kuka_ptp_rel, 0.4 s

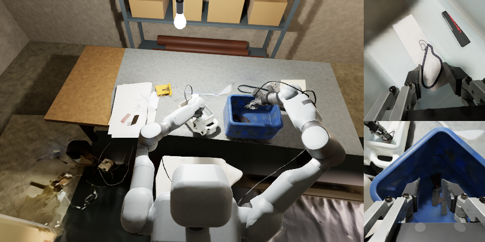R joints 71 51 -133 65 99 -21 -49, 661 -323 240, 39 38 -84, 70 -71 0, 35. L joints -22 -89 69 -42 -143 38 -54, 716 -17 20, 32 0 -95, 1 -100 1, 34. Camera -115 38 1240, 55 2 -84, 3 -100 -1

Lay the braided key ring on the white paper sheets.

R: PTP_REL {A1 -0.02, A2 0.03, A3 0.01, A4 -0.05, A5 0.01, A6 -0.02, A7 -0.03}
R: GRIP(35.4)
L: PTP_REL {A1 -1.38, A2 0.41, A3 0.69, A4 -1.25, A5 -1.65, A6 -0.14, A7 -0.88}
L: GRIP(0.0)
